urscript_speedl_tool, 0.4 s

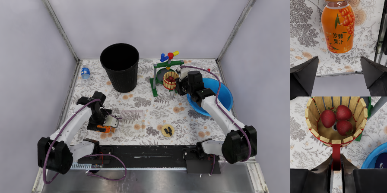R 186 769 520, -36 59 72, 89 0 45, 12. L -284 860 336, 5 100 -1, -19 0 -98, 80. Camera 961, -1 86 51, 100 1 0

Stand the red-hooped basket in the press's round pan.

speedl(in_tool([0.034, 0.010, 0.049, 0.01, -0.03, 0.01]), a=5) # right
rq_move(255) # right
speedl(in_tool([0.000, 0.000, 0.000, 0.00, 0.00, 0.00]), a=5) # left
rq_move(21) # left
